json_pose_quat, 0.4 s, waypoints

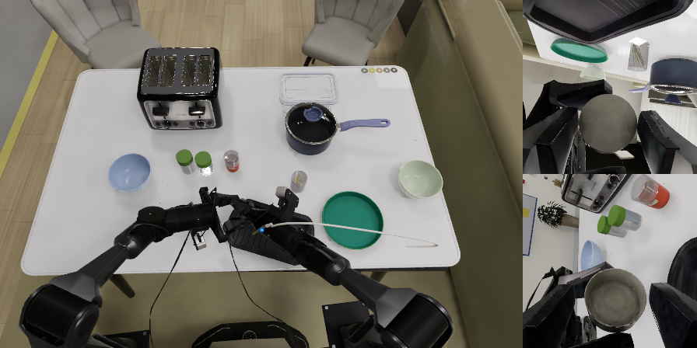R 316 -27 175, 65 64 -41, -5 -51 -86, 63. L 313 -10 170, 29 -86 -42, 93 36 -10, 48. Camera 5 -46 975, 45 -3 -89, -6 -100 1
{"right": {"position": [0.316, -0.027, 0.175], "rotation": [0.458, -0.817, 0.193, -0.292], "gripper": 0.063}, "left": {"position": [0.313, -0.010, 0.170], "rotation": [0.417, 0.454, 0.711, -0.339], "gripper": 0.048}}

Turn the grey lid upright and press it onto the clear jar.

{"right": {"position": [0.301, -0.045, 0.185], "rotation": [0.457, -0.817, 0.195, -0.292], "gripper": 0.064}, "left": {"rotation": [0.416, 0.453, 0.712, -0.339], "gripper": 0.006}}
